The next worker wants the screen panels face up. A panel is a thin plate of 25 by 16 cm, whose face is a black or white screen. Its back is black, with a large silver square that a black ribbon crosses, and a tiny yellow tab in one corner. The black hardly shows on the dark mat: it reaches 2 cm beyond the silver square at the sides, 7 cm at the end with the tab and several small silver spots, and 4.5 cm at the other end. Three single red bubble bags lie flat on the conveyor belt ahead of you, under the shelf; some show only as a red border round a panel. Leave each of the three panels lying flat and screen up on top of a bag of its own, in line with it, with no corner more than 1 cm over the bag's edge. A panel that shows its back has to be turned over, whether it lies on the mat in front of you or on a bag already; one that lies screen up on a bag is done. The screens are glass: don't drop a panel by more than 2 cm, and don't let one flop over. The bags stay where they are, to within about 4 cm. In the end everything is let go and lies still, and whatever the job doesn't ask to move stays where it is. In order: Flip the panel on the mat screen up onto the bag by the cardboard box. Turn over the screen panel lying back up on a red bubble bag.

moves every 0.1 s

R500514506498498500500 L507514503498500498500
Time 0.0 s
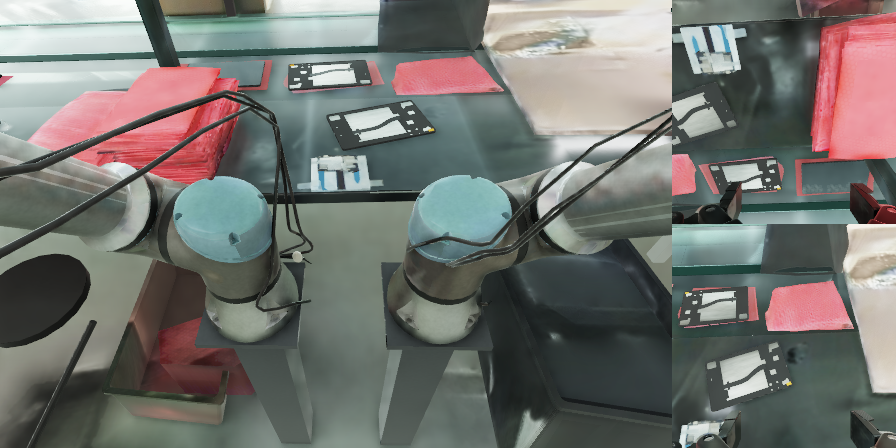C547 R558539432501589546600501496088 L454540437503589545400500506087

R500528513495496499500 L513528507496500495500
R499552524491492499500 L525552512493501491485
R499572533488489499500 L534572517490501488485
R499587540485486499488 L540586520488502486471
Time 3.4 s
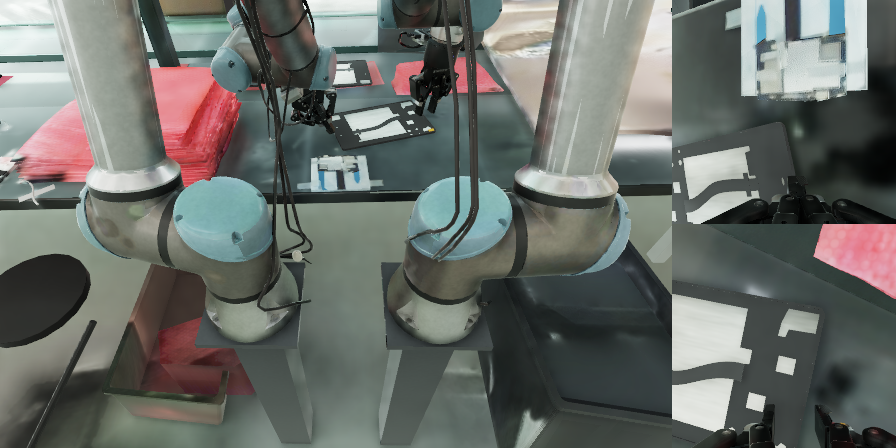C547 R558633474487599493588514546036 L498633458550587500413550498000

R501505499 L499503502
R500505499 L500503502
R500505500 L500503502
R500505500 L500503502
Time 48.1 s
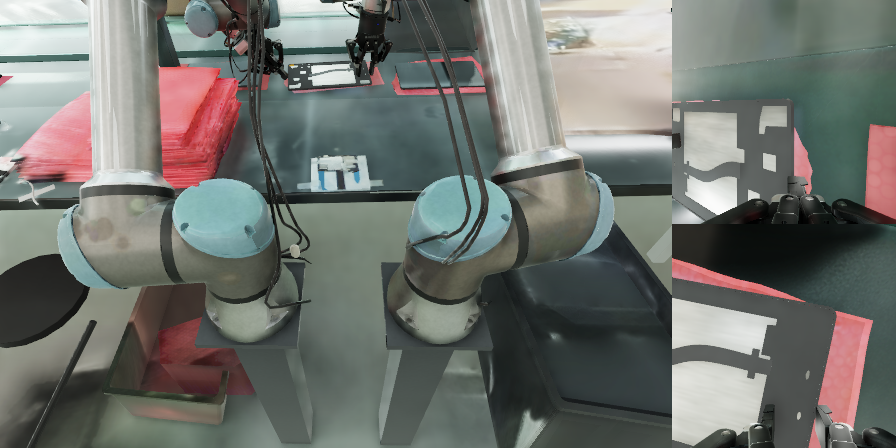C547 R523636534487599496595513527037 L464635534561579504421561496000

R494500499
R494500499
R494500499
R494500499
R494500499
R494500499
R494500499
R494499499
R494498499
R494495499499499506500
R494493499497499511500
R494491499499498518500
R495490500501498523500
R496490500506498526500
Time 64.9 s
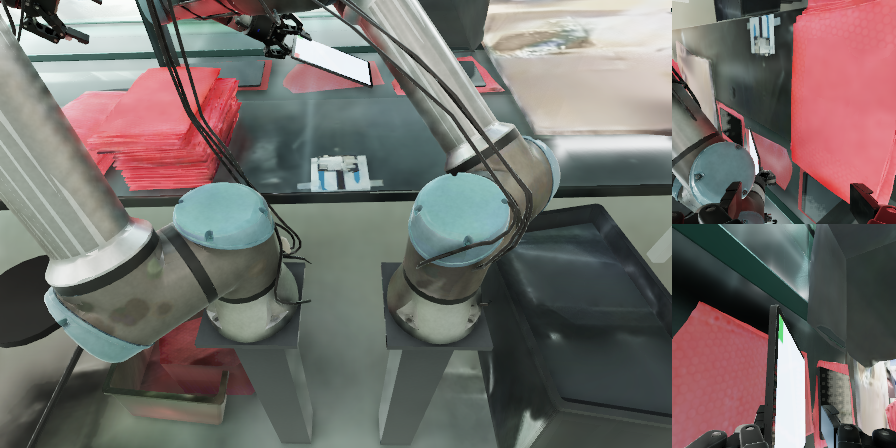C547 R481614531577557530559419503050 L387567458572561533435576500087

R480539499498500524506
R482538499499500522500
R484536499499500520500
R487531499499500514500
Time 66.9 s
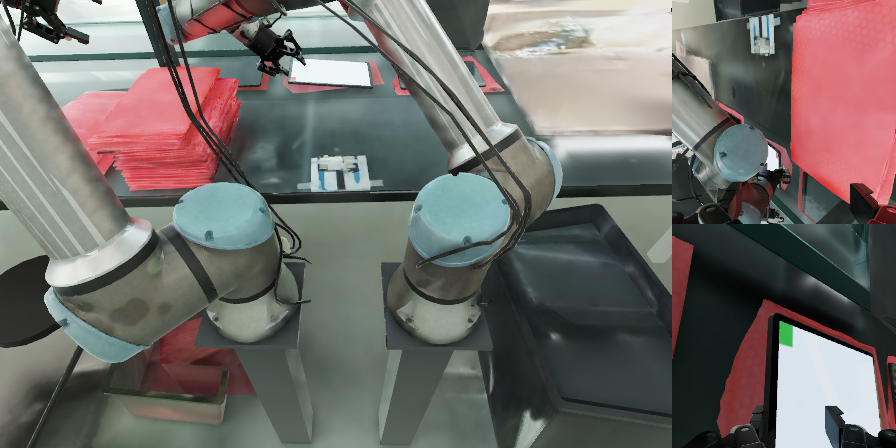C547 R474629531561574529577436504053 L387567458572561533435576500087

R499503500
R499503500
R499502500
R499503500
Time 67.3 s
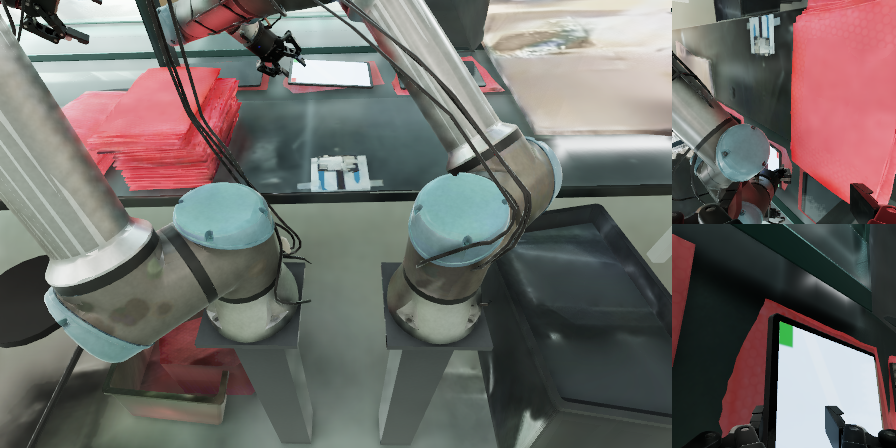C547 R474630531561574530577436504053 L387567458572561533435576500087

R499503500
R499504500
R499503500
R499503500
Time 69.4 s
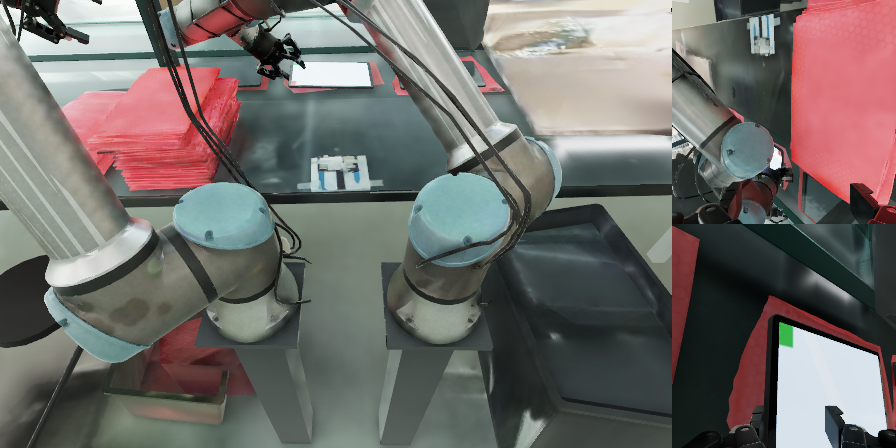C547 R474631531561574529576436504053 L387567458572561533435576500087

R494493500
R492493500
R492494500
R493496500
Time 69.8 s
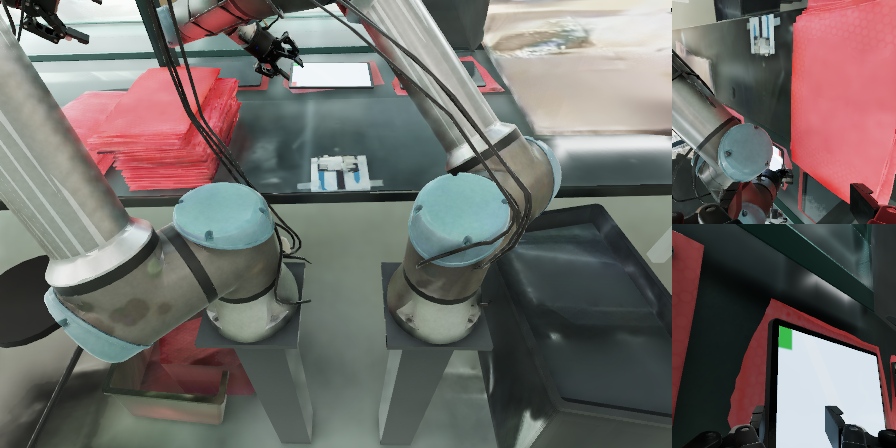C547 R472630530561574530576436504053 L387567458572561533435576500087

R493497500
R494497500
R494497500
R494497500
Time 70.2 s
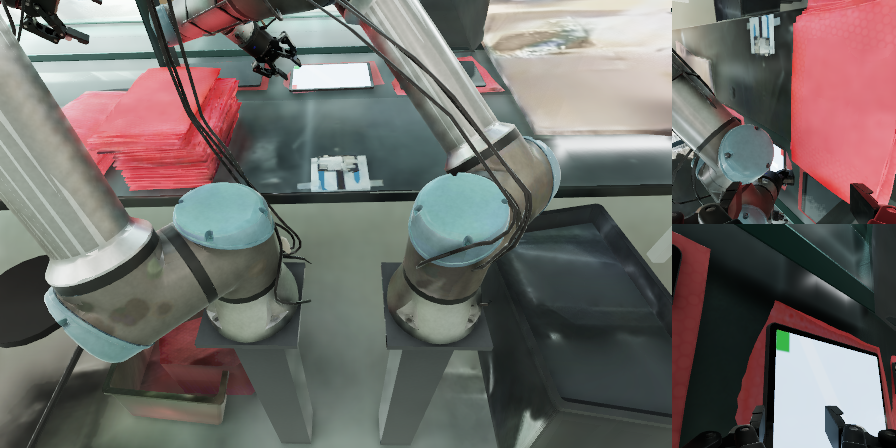C547 R471630530561574530576436504053 L387567458572561533435576500087

R495497500
R495497500
R493495500
R491493500
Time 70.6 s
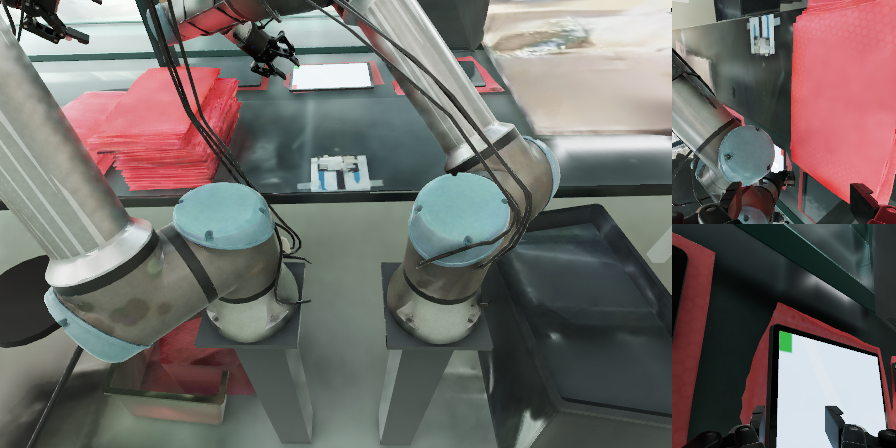C547 R470629530561574530576436504053 L387567458572561533435576500087

R493493500
R495495500
R497496500
R498497500
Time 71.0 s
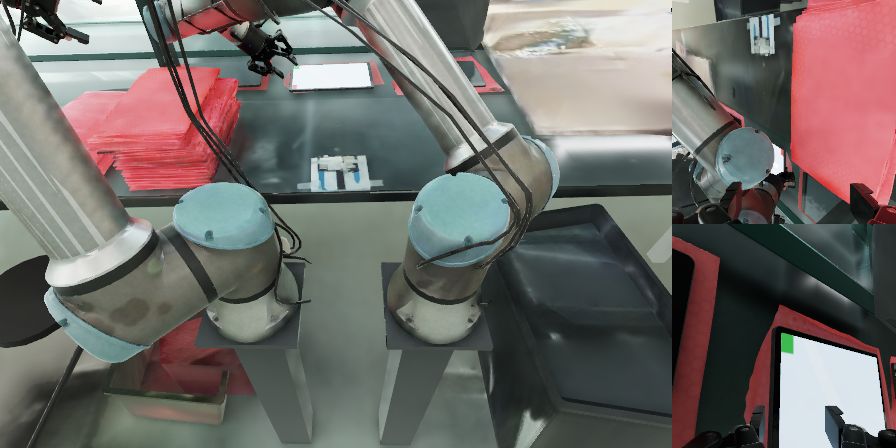C547 R468628530561574530576436504053 L387567458572561533435576500087

R499498500
R499498500
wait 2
R497492500505495503500
R494486499509491506500
R512474489514485512500
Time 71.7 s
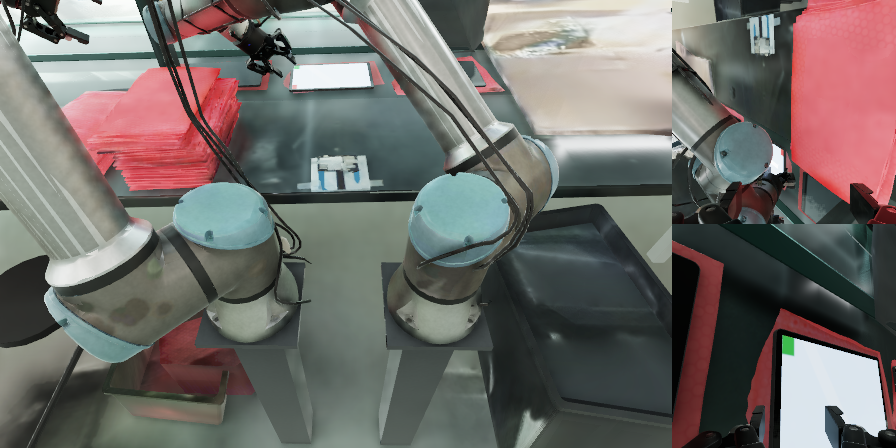C547 R467628530559574532577437504053 L387567458572561533435576500087

R530464479517480516500
R555460468516479518500
R575458460515479518500
R590460454512481517500
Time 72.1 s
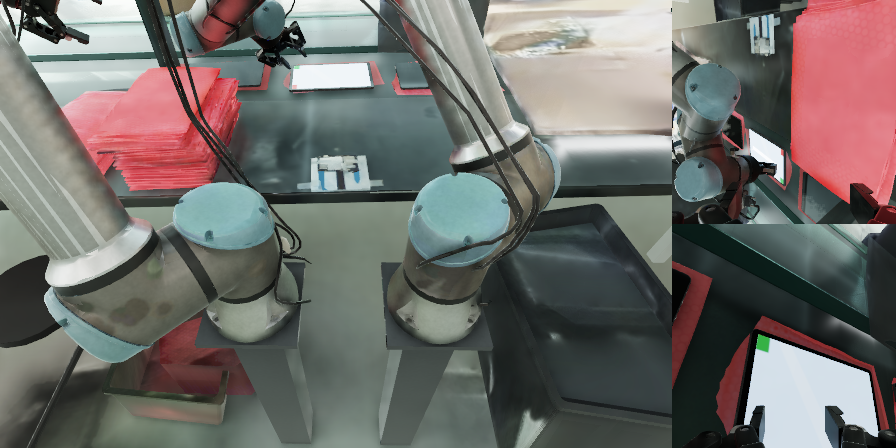C547 R477618524540576552585448510053 L387567458572561533435576500087

R597463450510483515500
R601466448509484514512
R602468447509485513512
R603470446509486512524
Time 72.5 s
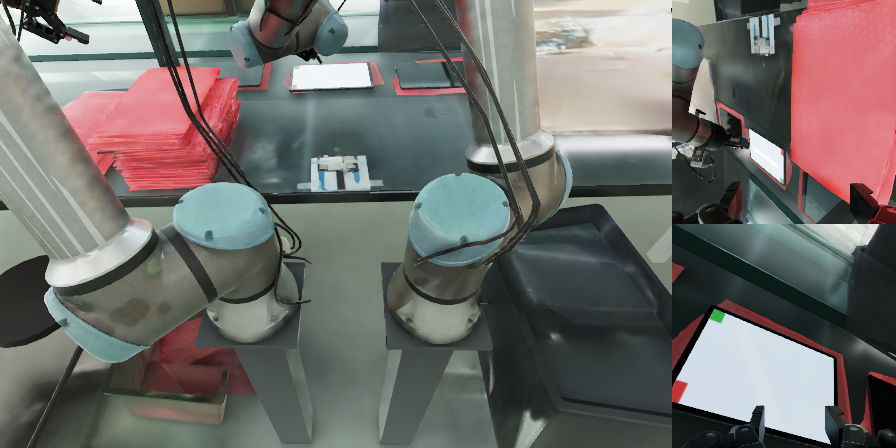C547 R500610512523575562589458518058 L387567458572561533435576500087

R602471445510487511523
R602472444510487510524
R602472444511487509523
R602473444511488509512
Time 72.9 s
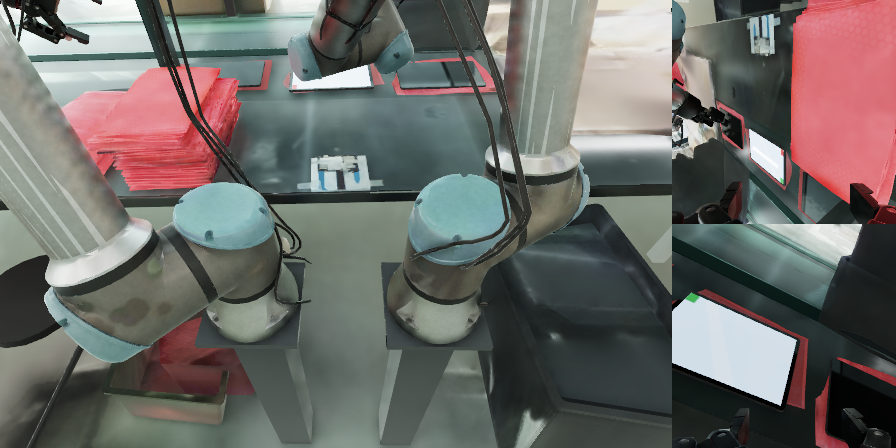C547 R525603499509571569590464525082 L387567458572561533435576500087

R602473444512488509512
R602474444513488509500
R602474444514488509500
R593476447514489508500
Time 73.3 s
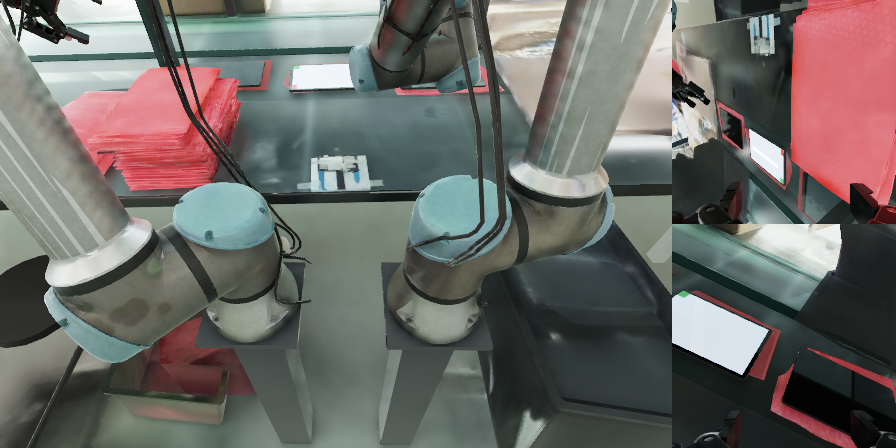C547 R549597487496564576590469531088 L387567458572561533435576500087

R584478451513490508500
R566483460511492506500
R551487468509494505500
R533491478506496503500
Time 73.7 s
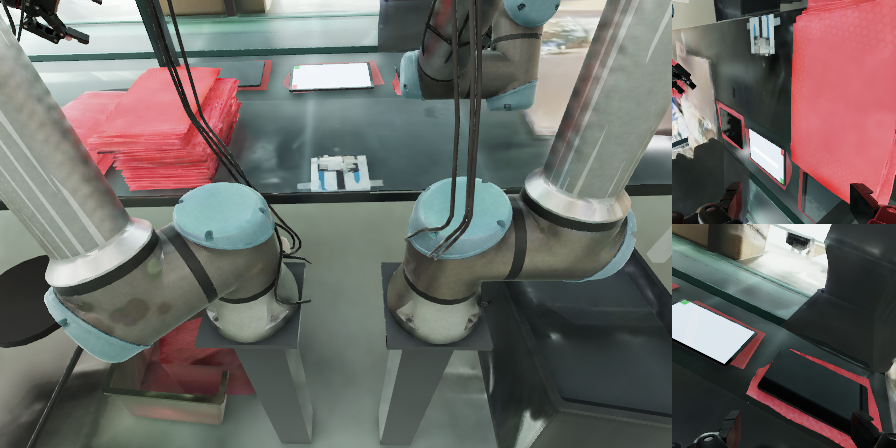C547 R566592477487556582589471534088 L387567458572561533435576500087

R520496486504498501500
R511498492
R505500495
R503501497
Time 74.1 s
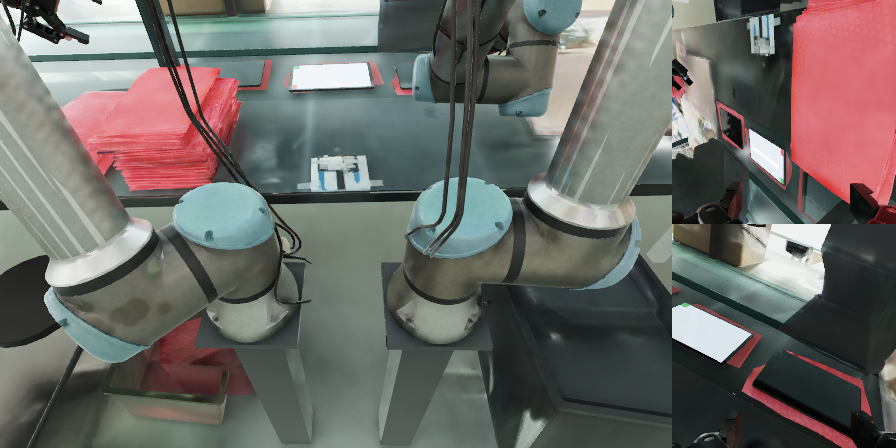C547 R570591474485554583589471535088 L387567458572561533435576500087

R501501498
R501501498
hold
hold
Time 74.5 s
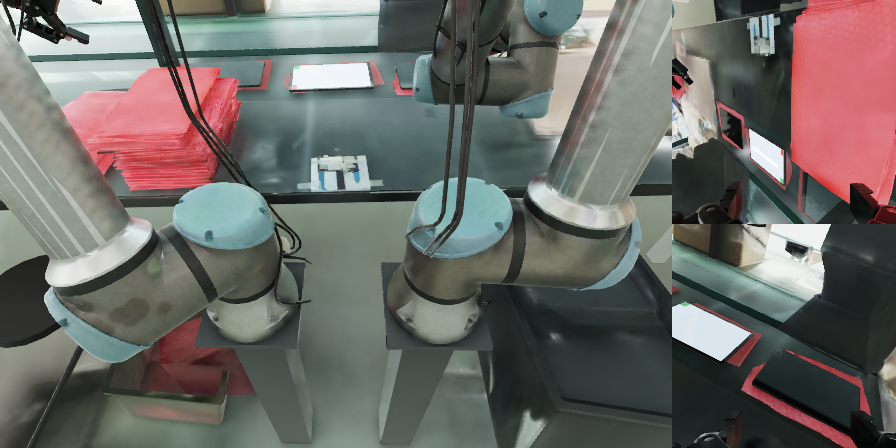C547 R570592474486554583589471534088 L387567458572561533435576500087

hold
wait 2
R493503505497499503500 L510504511499498503500
R486507509494498505500 L520508522499496507500
R474513516488497509500 L538519538499495513500
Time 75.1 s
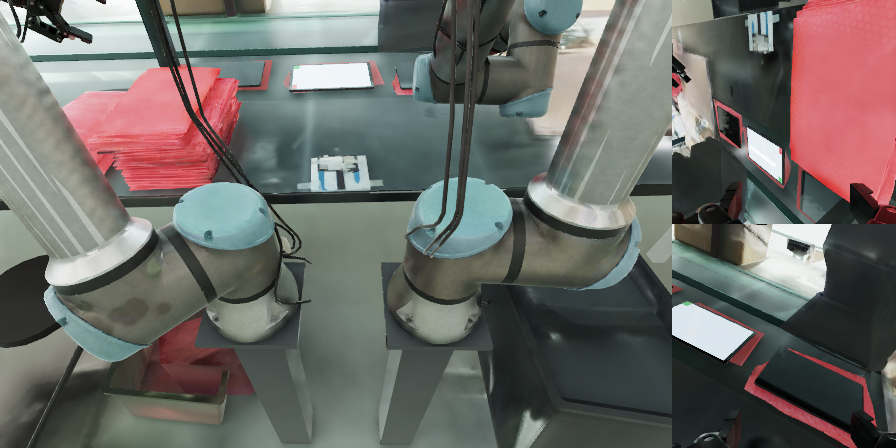C547 R569593474484555582589473536088 L389568460570563533433575499087

R464518521484497512500 L553527550500495518500
R457523525480497514486 L564536558503496522485
R453525527478497516486 L570541563505498524485
R450527528477497516471 L574544565508500524471
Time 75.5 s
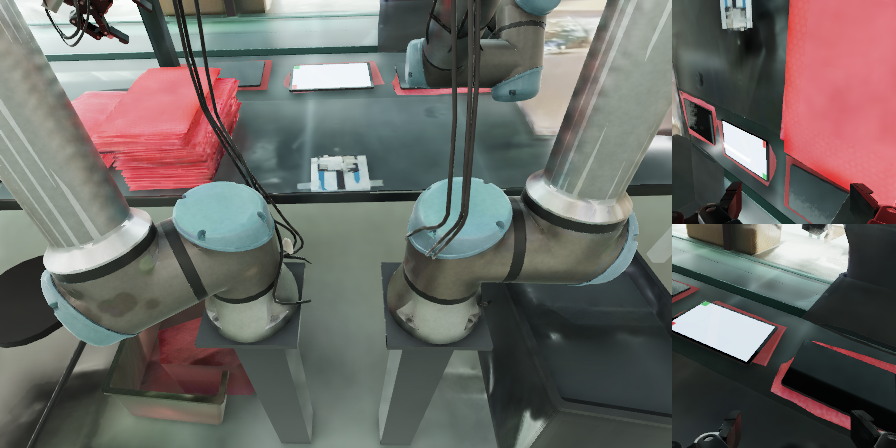C547 R560598480475565572591489541081 L403576473557574536422562498083

R448527529476497516472 L576546566509502524471
R446528530475498516470 L577546565510504521464
R445528531474498516471 L578546564511506519471
R442529532472499516470 L579547563510509515464
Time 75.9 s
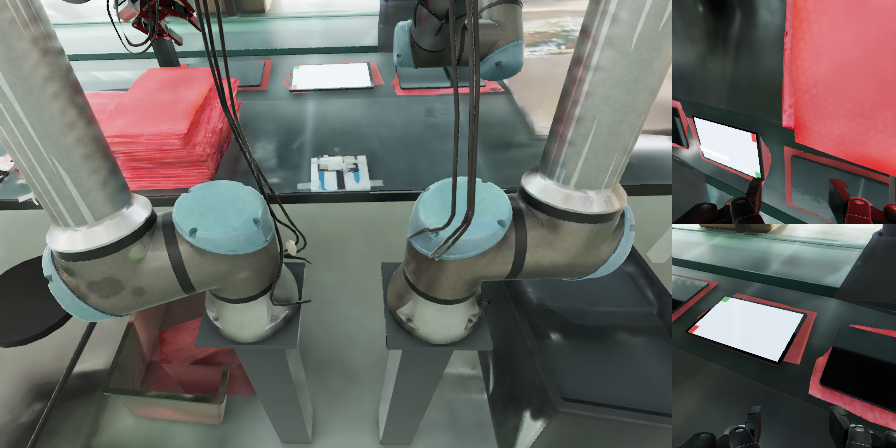C547 R547605487464574557590510543052 L421587489544580541412546505054

R441529532471499516471 L580550562508511512471
R439529532470500515469 L579553561504513508464
R438529532469500514471 L579555560501514505471
R437530532468501514470 L576559559494513501464
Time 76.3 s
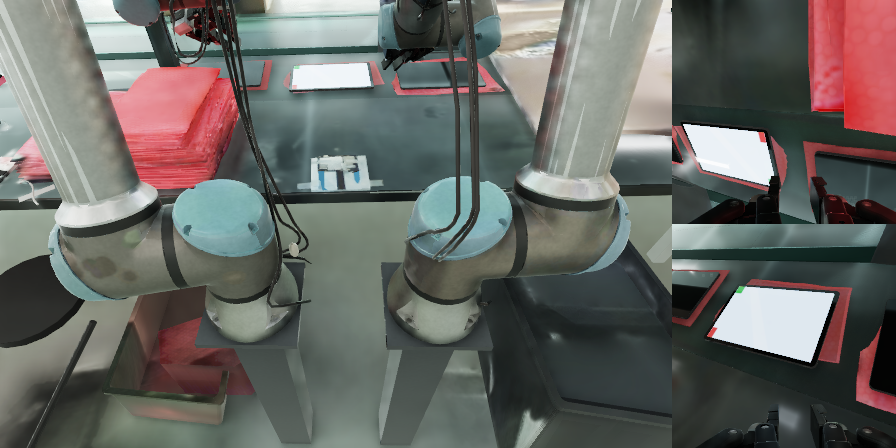C547 R533612495454580538587532538022 L441599504542581540409539516025

R437531531467501513471 L573562560489511498471
R440534531465503513485 L567568560480506498479
R444537531463504513486 L561573559472501499485
R455537528465505511500 L549570553468495505493
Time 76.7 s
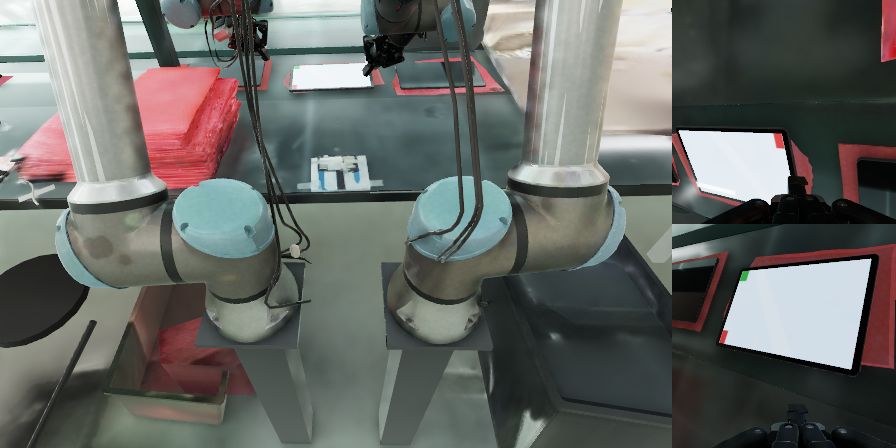C547 R519620503445582516583551525001 L457614518545585526411542516000

R466536525467505510500 L537566546465490510500
R478530519474504507500 L524551534471489513500
R487523514481504506500 L514538523477489513500
R493515509488503504500 L507524513485492510500
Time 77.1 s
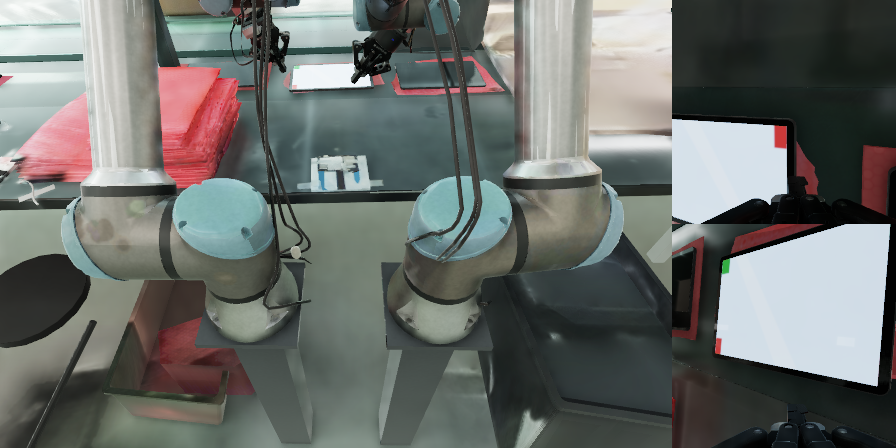C547 R512627508440580499579560509001 L464627527536593507407536498000

R497509505493502502500 L503515507491495507500
R499505503496501501500 L501509503495498504500
R499503502 L501505502497499502500
R500502501 L500504501
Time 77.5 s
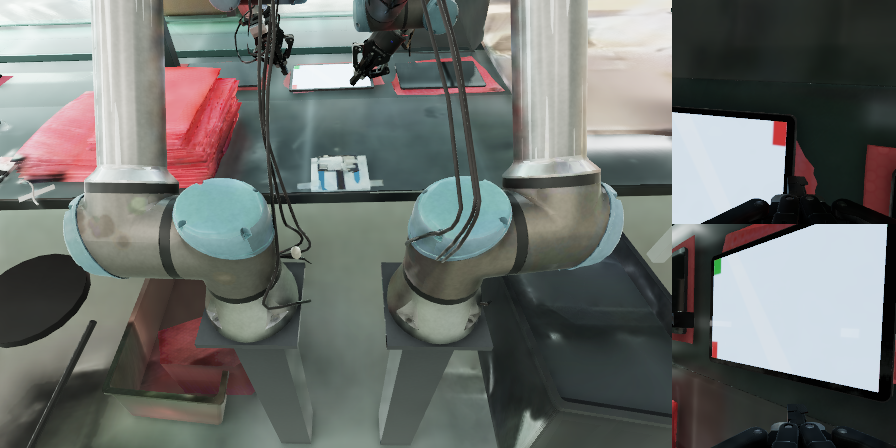C547 R512629508439579496579562505001 L465630529531595503405532494000

L500503500
L500502500
hold
hold
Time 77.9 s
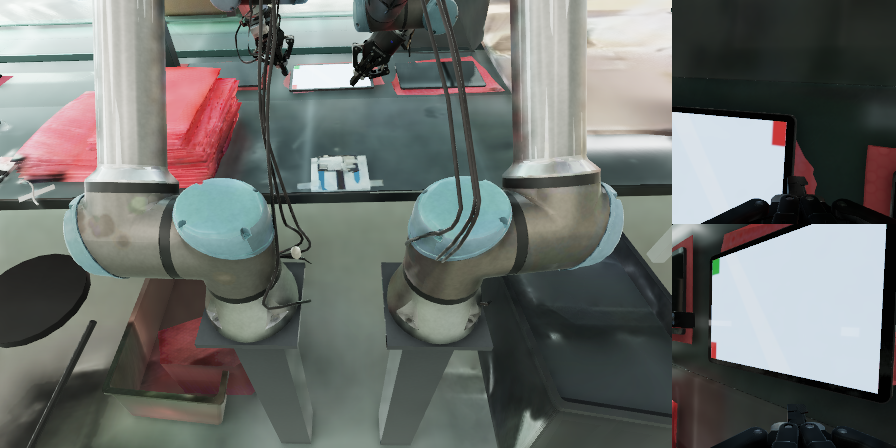C547 R512629509438579496579562505001 L465630529531595502405531493000

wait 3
L500501500
L500502500
L500504500
L500506499
L500507499
L500508499
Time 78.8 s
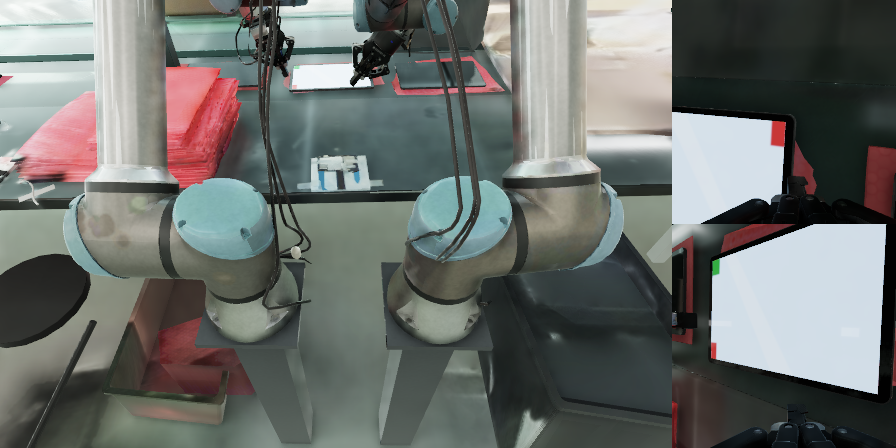C547 R512629509438579496579562505001 L465631529531595502405531493000

L500508500
L500508500
L500508500
L500508500
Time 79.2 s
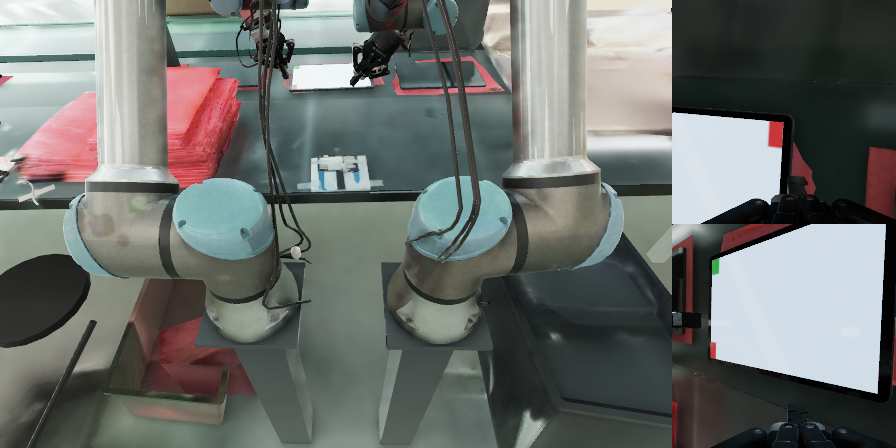C547 R512629509438579496579562505001 L465633529531595502405531493000

L500507499
L500507499
L500506499
L500505499
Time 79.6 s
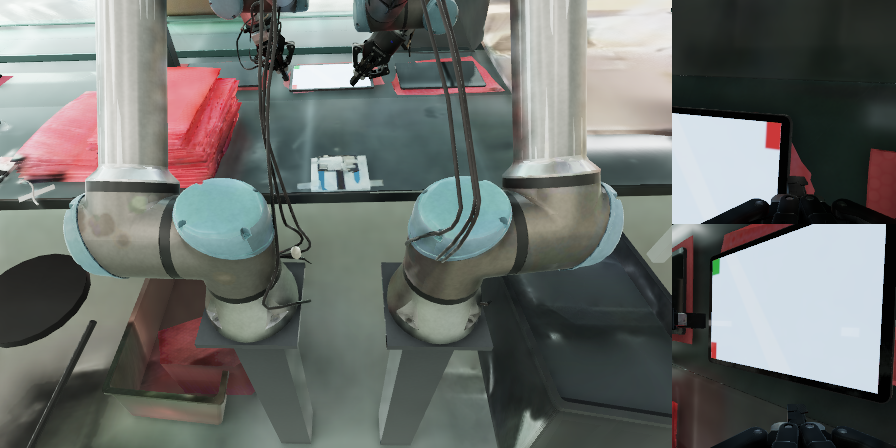C547 R512629509438579496579562505001 L465634529531595502405531493000

L500504500
L500504500
L500504500
L500503500
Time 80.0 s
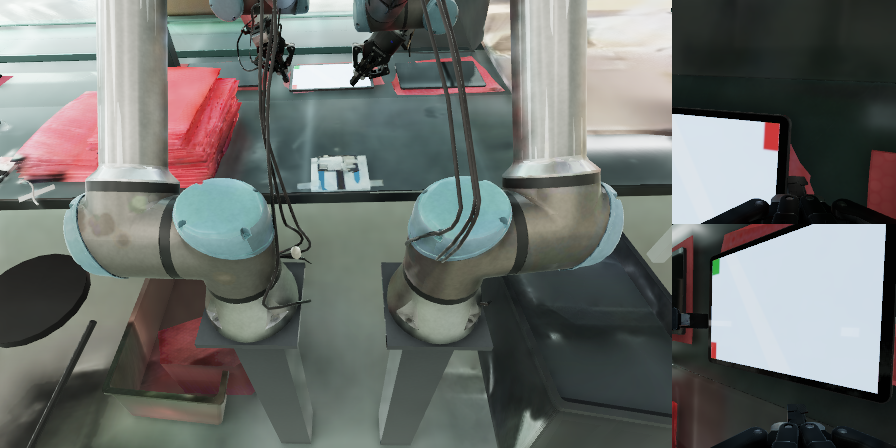C547 R512629509438579496579562505001 L465635529531595502405531493000

L500503500
L500503500
L500502500
L500502500
hold
hold
L500501499
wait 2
L500500499
R500501500
R500502500 L500499499
R500503500
R500503501
R500505500 L500498499
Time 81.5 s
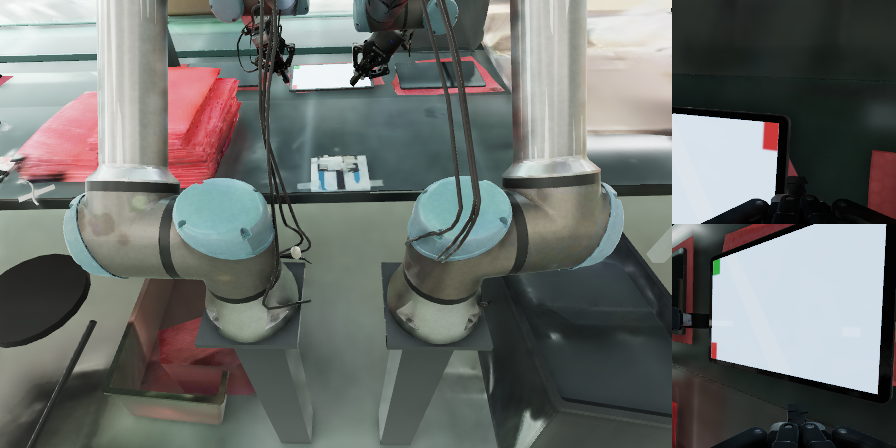C547 R512629509438579496579562505001 L465636529531595502405531493000

R500505500 L500498499
R500506500 L500498499
R500506500 L500498499
R500506500 L500498499
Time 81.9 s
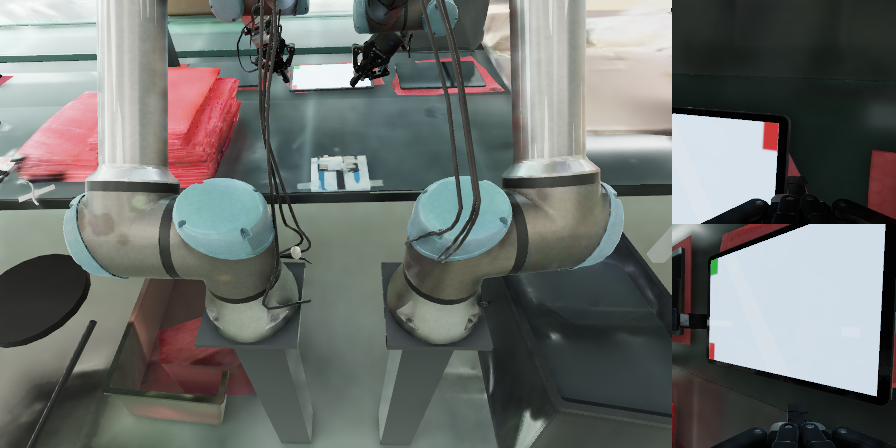C547 R512630509438579496579562505001 L465636529531595502405531493000

R500506499 L500498499
R500506499 L500498499
R500506499 L500498499
R500506499 L500498499
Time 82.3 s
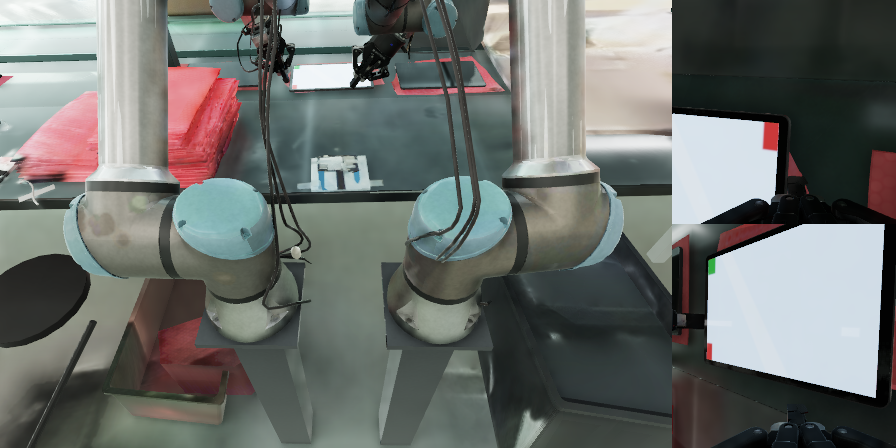C547 R512631509438579496579562505001 L465636529531595502405531493000

R500506499 L500498499
R500506499 L500498499
R500506499 L500498499
R500507499
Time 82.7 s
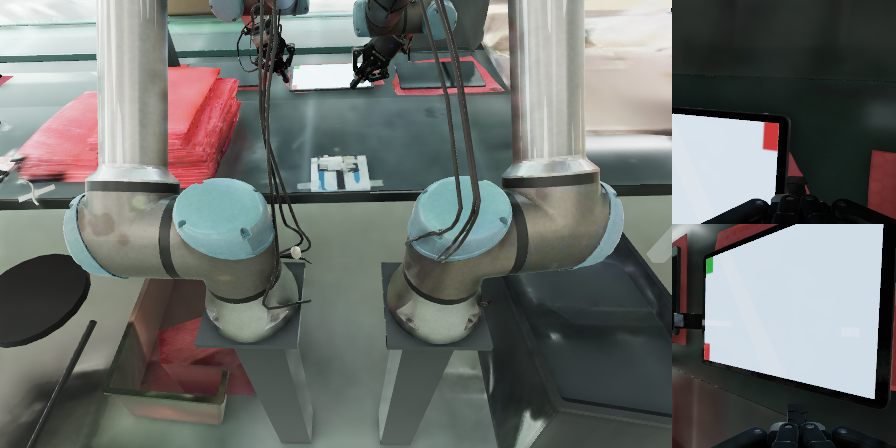C547 R512632509438579496579562505001 L465636529531595502405531493000

R500507499
R500507500
R500506500
R500506500
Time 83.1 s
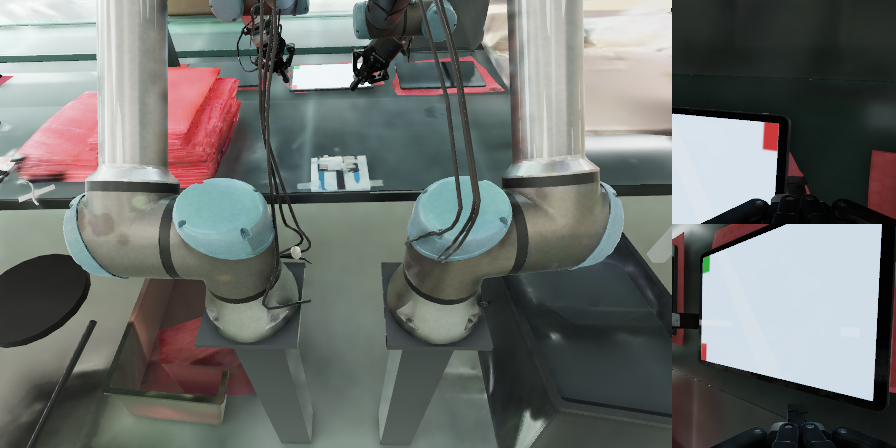C547 R512633509438579496579562505001 L465636529531595502405531493000

R500505500
R500504501
R500504501
R500503502
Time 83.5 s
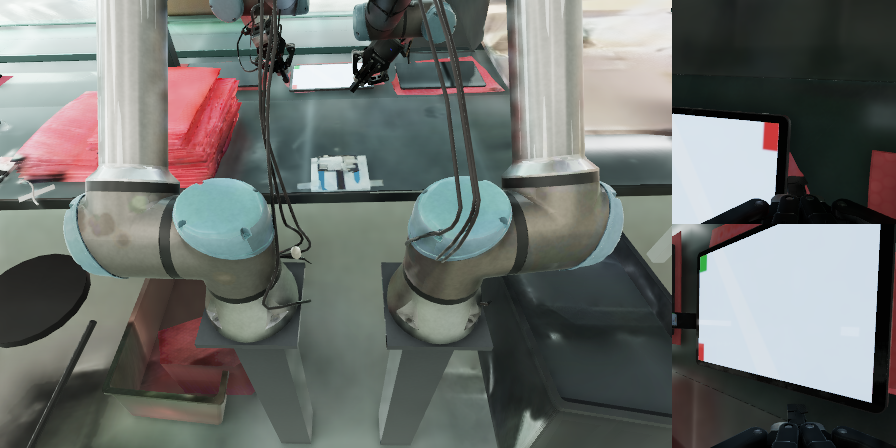C547 R512634509438579496579562505001 L465636529531595502405531493000

R499502503
R499502504
R499501504
R499501504
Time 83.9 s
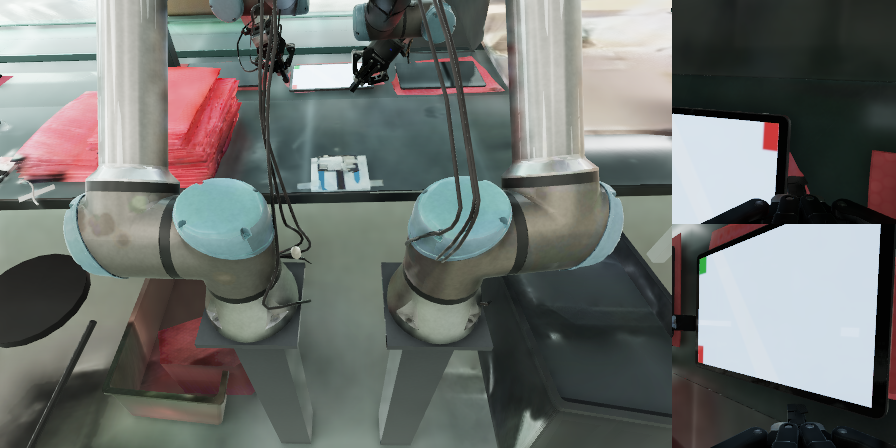C547 R512634510438579496579562505001 L465636529531595502405531493000

R500501504
R500501504
R500501504 L500499500
R500501504 L500499499
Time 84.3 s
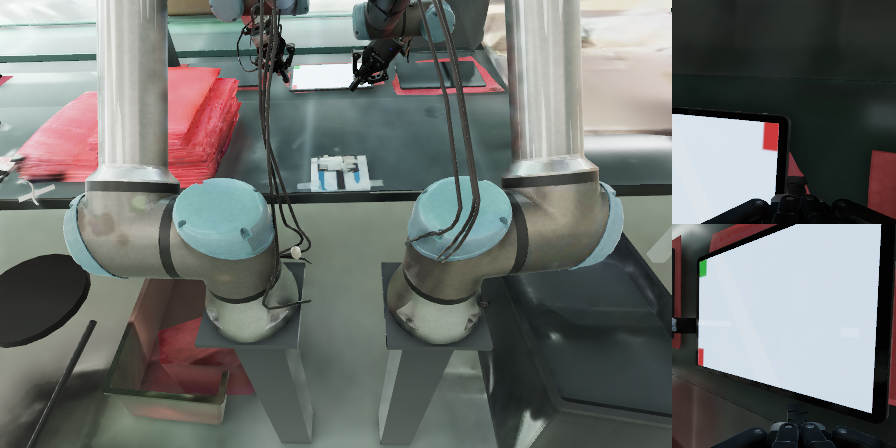C547 R512634511438579496579562505001 L465636529531595502405531493000

R500501504 L500499500
R500501504 L500499499
R500502504 L500499499
R500502505
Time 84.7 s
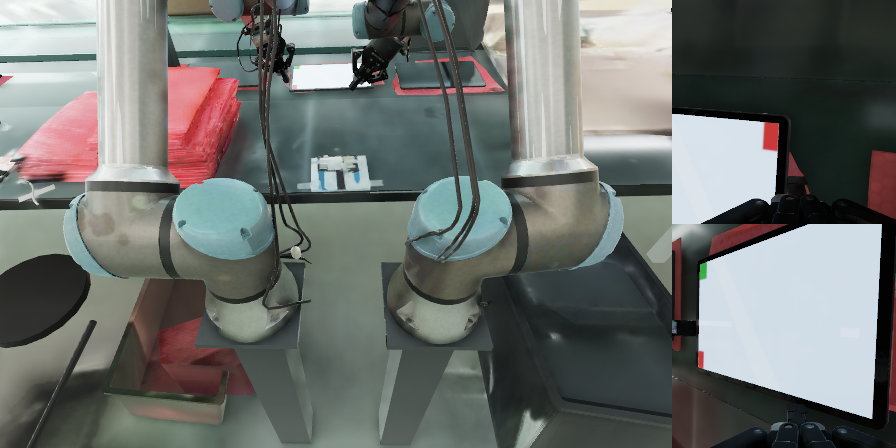C547 R512634512438579496579562505001 L465636529531595502405531493000

R500502505
R500501505
R500502504
R500500500
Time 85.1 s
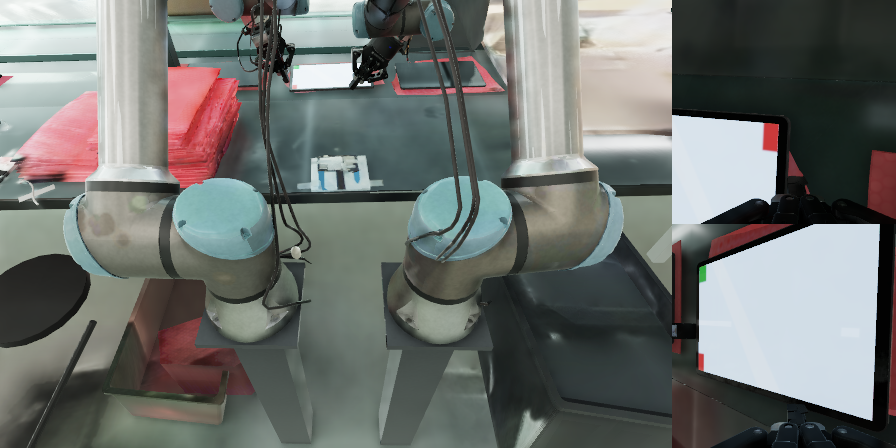C547 R512634513438579496579562505001 L465636529531595502405531493000

R500500500
R500499499
hold
R500500500
hold
R500500501
R500500502
R500500503
R500500504
R500500504
R500501504
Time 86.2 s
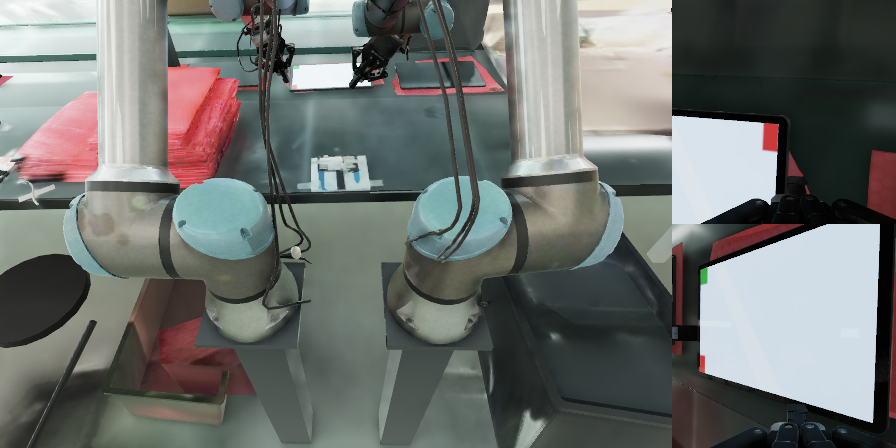C547 R512634513438579496579562505001 L465636529531595502405531493000

R500501504
R500501504
R500502503
R500502503
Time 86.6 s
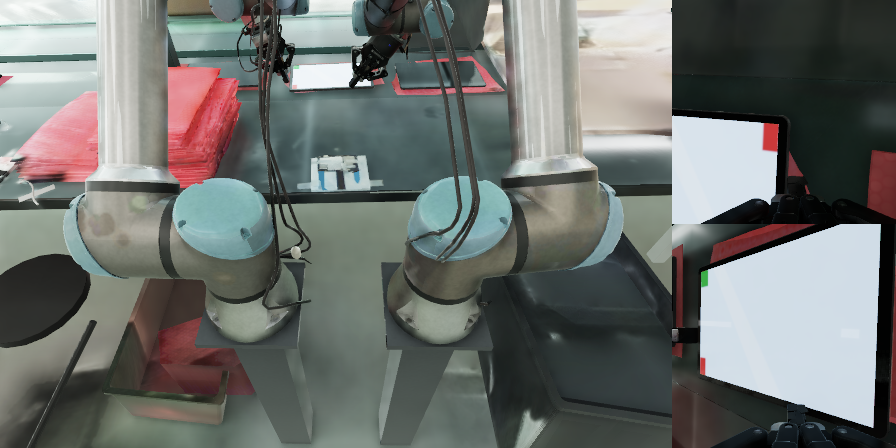C547 R512634514438579496579562505001 L465636529531595502405531493000

R500502503
R500502502
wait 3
R500501499
R500500498
R501500497
R501500496
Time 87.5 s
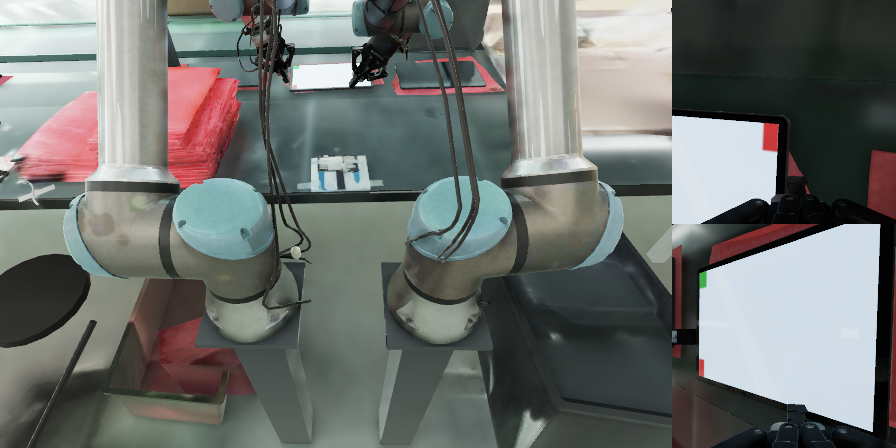C547 R512634515438579496579562505001 L465636529531595502405531493000

R501499496
R501499495
R501498495
R500498496
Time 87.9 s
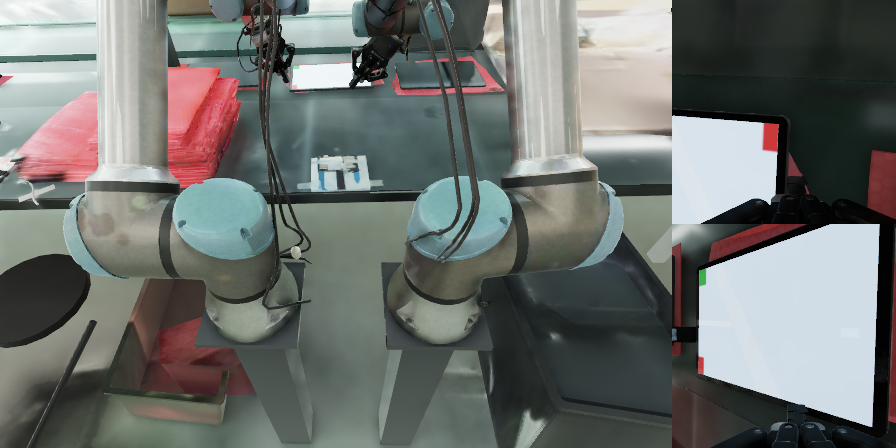C547 R512634514438579496579562505001 L465636529531595502405531493000

R500499496
R500499496
R500499496
R500499495
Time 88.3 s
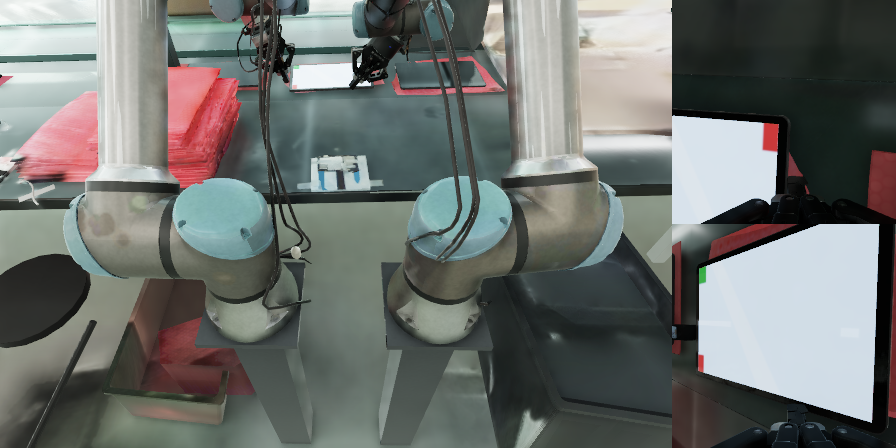C547 R512634513438579496579562505001 L465636529531595502405531493000

R500499495
R500499495
R500499495
R500498495
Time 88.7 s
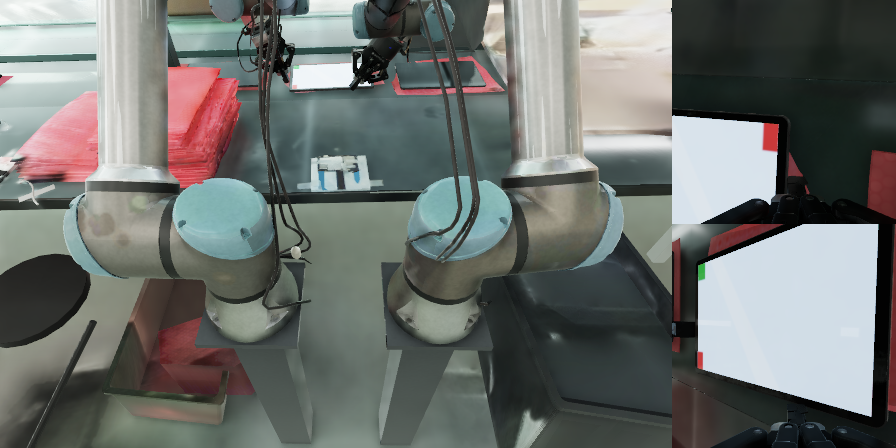C547 R512634512438579496579562505001 L465636529531595502405531493000

R500498496
R500499496
R500499496
R500500496
